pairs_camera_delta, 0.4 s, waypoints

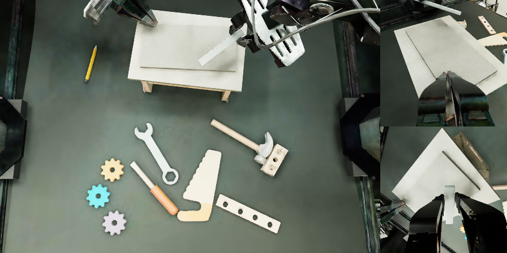R 87 -168 545, -30 -6 95, 59 78 23, 14. L -78 -214 597, 78 56 28, -53 83 -17, 0. Camera 711, 1 -20 -98

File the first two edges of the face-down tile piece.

R: position x=-52 y=+2 z=-10 rotation rx=+4.8 ry=+2.2 rz=-11.3 grip=-14 | L: position x=-2 y=+3 z=+19 rotation rx=-0.9 ry=-0.6 rz=-0.5
